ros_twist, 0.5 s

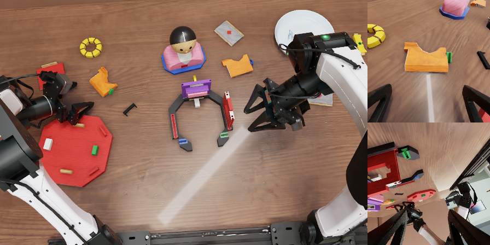R 269 -107 158, -25 67 -70, -95 -3 31, 51. L 419 342 28, 49 -72 -49, -79 -60 10, 88. Camera 30 52 850, 33 0 -94, -6 -100 -2

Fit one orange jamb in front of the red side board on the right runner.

right_twist: {linear: {x: 0.000, y: 0.000, z: 0.000}, angular: {x: 0.00, y: 0.00, z: 0.00}}
right_gripper: {position: 0.050}
left_twist: {linear: {x: -0.001, y: -0.001, z: -0.002}, angular: {x: 0.00, y: 0.01, z: 0.00}}
left_gripper: {position: 0.090}
